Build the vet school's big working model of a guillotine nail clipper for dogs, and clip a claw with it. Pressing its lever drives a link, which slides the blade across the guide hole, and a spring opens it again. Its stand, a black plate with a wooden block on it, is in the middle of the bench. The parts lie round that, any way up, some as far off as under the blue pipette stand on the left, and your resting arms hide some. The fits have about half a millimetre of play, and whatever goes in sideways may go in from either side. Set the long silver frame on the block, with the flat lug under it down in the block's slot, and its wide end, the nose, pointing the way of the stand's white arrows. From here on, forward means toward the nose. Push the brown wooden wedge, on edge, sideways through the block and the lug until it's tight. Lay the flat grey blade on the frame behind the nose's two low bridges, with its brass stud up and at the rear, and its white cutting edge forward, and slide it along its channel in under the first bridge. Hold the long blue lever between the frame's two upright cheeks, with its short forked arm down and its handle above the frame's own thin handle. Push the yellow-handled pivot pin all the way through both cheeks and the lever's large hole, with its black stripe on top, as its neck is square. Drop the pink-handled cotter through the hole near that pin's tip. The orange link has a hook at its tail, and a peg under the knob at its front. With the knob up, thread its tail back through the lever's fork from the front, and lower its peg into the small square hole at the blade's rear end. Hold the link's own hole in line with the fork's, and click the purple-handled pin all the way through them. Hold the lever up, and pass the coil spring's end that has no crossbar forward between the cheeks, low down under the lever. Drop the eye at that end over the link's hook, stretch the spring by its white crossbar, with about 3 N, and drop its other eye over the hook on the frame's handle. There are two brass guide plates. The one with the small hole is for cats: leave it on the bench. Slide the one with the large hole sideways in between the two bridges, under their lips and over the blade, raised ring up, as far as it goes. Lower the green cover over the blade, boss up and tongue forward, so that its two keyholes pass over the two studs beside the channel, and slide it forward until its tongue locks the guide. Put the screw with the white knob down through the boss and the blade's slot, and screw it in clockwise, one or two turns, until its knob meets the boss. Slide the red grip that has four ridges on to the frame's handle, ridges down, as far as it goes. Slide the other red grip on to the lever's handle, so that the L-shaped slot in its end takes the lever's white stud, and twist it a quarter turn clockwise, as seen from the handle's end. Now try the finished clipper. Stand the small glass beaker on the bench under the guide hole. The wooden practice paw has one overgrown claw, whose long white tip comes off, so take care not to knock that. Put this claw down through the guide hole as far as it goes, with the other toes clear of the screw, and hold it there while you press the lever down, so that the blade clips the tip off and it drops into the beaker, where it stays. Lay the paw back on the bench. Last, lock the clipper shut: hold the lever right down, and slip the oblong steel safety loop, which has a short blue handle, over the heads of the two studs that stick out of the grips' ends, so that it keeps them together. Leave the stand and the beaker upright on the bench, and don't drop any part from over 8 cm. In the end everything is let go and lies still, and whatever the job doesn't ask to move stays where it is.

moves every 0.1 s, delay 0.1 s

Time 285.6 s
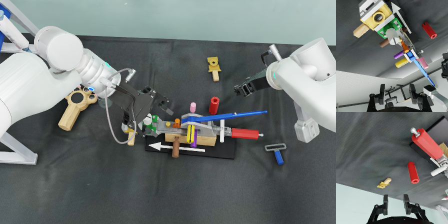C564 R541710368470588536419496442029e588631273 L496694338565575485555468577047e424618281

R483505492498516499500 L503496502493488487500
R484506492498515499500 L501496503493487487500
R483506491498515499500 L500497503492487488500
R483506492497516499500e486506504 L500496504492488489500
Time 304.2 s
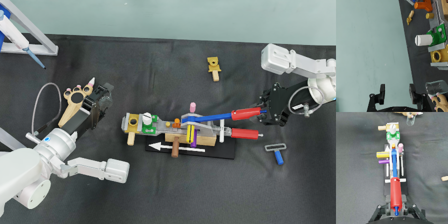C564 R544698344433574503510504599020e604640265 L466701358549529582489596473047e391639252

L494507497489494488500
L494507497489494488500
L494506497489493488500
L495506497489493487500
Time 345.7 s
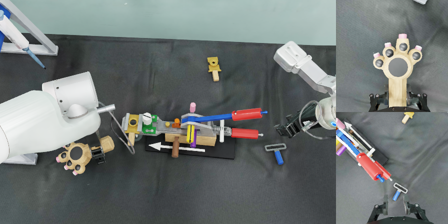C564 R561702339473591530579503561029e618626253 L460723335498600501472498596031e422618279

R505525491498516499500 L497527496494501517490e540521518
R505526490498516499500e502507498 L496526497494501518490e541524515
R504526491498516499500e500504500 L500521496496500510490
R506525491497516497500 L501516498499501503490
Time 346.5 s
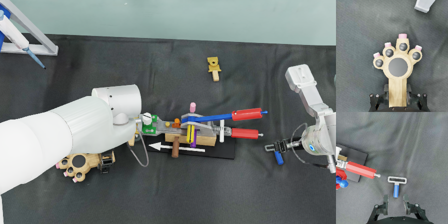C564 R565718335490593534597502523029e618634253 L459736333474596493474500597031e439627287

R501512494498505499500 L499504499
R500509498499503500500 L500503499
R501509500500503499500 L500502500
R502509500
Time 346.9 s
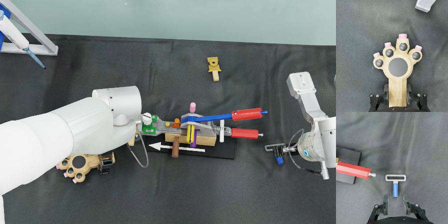C564 R566723333493594533599501516029e617636253 L459736333474596493474500597031e439627287

R501508499499502500500 L500502500
R502508500 L500502499
R501508500500502499500 L499502499
R501506500
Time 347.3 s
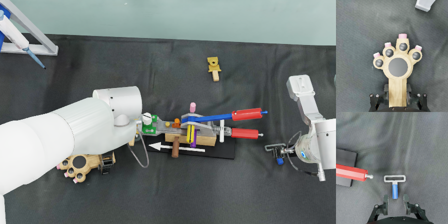C564 R566726333495594533599501513029e616637254 L459737333473596493474500597031e439628287

R501503499
hold
hold
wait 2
R500509502499500500492 L499501500500500500514
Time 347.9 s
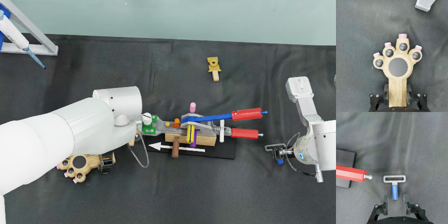C564 R566727333495594533599501512029e616638255 L459737333473596493474500597031e439628287

R498517504498500500492 L499501500500500500509
R497519503498500499495 L500498500500500500505
R498517504 L501494500
R499510503 L501494501
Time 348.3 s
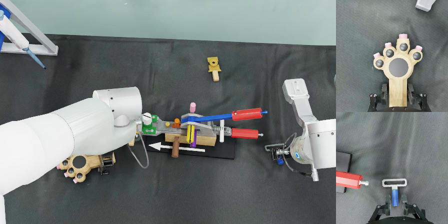C564 R566733335496595531599500512022e614640256 L459737333473596493474499597039e439627287

R499506501 L502491501
R499505502 L503489501
R499505501 L503488501
R499504501 L502491501
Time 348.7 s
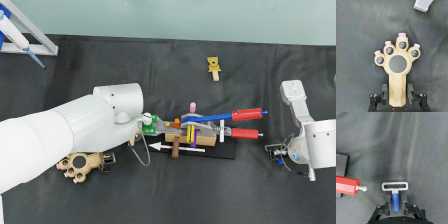C564 R566736336496595531599500512022e612641258 L460733333474596494474499597039e439625287

R499503501 L502492501
R499502501 L502492500
R499502501 L502492500
R499502501 L502492501
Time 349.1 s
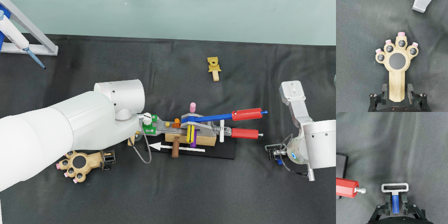C564 R566737336496595531599500512022e612642258 L461731334474596494474499597039e439624287

L501495501
L500497500
hold
hold
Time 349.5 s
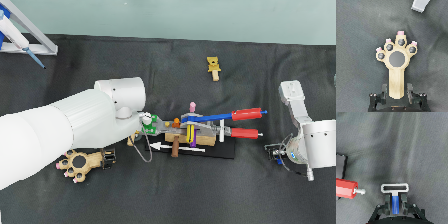C564 R566737336496595531599500512022e611642258 L462729334474596493474499597039e439623287

hold
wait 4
R500500500500500500478
R500500500500500500478
R500500500500500500489
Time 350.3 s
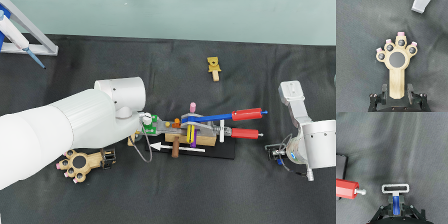C564 R565737336496595531599500512011e611642258 L461729334473596494474499597039e439622287

R500500500500500500489
R500500500500500500489
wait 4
R500493500501500502490 L508488498501499494461
R500486500501501504490 L516475495502498487461
R500486501501501504490 L515477498503498489475
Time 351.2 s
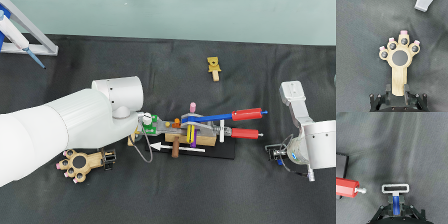C564 R565736336495595531599502512011e612642257 L463726332479598493473501596015e436621286

R498487501501501509490 L516477498503498489495
R497487499501502514490 L522474496503498486500
R502490500501503511490 L516478500503498489500
R501491499501503511490 L519480501503498489500
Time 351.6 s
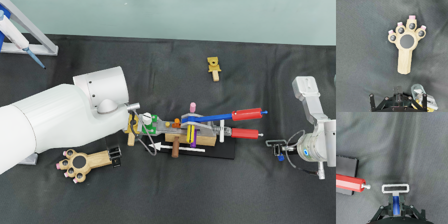C564 R565731337482593533598515509011e617640253 L470716331496600497470502595000e426616281

R498490499501503514490 L526477501504498486500
R501492500501503511490 L522480502504498489500e490490493
R501493500501502511490 L524483504503498490500e497491496
R499491500501503513490 L528483507504498489500
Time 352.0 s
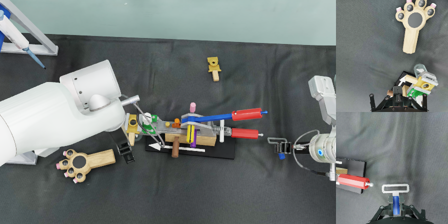C564 R564727336467588535594532507011e620641248 L479709331513599501467504594000e420614278

R504493501500504511490 L528484507503498488500
R502494500500503512490 L529487507502498489500
R501493501501503513490 L532489509503498488500
R502494501501503512490 L534489509503498488500
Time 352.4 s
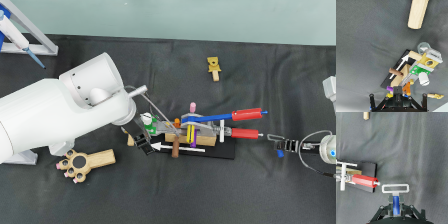C564 R563724336453580538587549504011e623642245 L491702334528596505465505593000e419615278

R501495500501503512490 L533491509502497488500e504505503
R501495500501504513490 L535491511503498488500e505506504
R501496500500504512490 L530493510503498489500
R501496501500503513490 L532493509503498488500
